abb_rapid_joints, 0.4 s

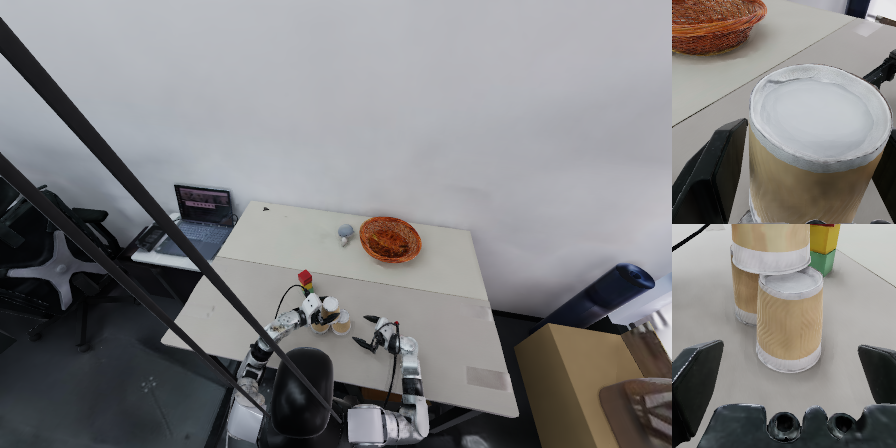R joints -14 -49 -6 -1 34 16 65, 290 -145 72, 45 85 -26, 88 -47 -1, 81. L joints -46 21 -14 -22 -37 60 -17, 332 -44 137, 52 -81 -26, -84 -54 1, 61. Camera -91 -56 980, 70 2 -72, 5 -100 2
T_ROB_R: MoveAbsJ [-13.7,-48.8,-6.3,-0.5,34.3,15.6,64.9], vmax, fine, tool0;
T_ROB_R: g_MoveTo 81.2;
T_ROB_L: MoveAbsJ [-45.8,20.6,-13.6,-22.0,-37.1,60.1,-16.6], vmax, fine, tool0;
T_ROB_L: g_MoveTo 61.2;

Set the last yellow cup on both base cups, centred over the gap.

T_ROB_R: g_MoveTo 82.0;
T_ROB_L: MoveAbsJ [-45.7,20.7,-13.7,-22.0,-36.9,59.6,-16.8], vmax, fine, tool0;
T_ROB_L: g_MoveTo 60.7;
